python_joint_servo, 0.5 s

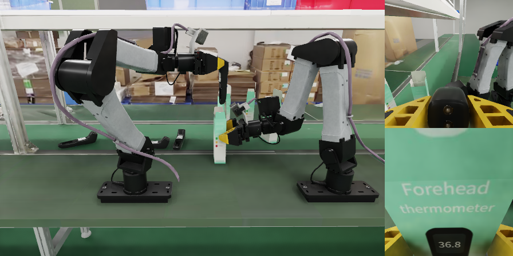R joints 32 103 24 60 -55 -15, 218 19 103, 3 98 -18, 100 -3 -1, 66. L joints -22 57 43 12 58 0, 215 39 346, 18 -98 -2, -98 -18 1, 34. Camera -581 126 420, 94 0 -35, 0 -100 0
right.servo_j([0.561, 1.793, 0.412, 1.044, -0.956, -0.265])
right.gripper.move(0.066)
left.servo_j([-0.389, 0.990, 0.752, 0.216, 1.008, 0.004])
left.gripper.move(0.034)

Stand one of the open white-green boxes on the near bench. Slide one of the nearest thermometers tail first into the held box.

right.servo_j([0.559, 1.798, 0.407, 1.042, -0.975, -0.283])
right.gripper.move(0.064)
left.servo_j([-0.391, 0.973, 0.703, 0.267, 0.997, 0.001])
left.gripper.move(0.000)
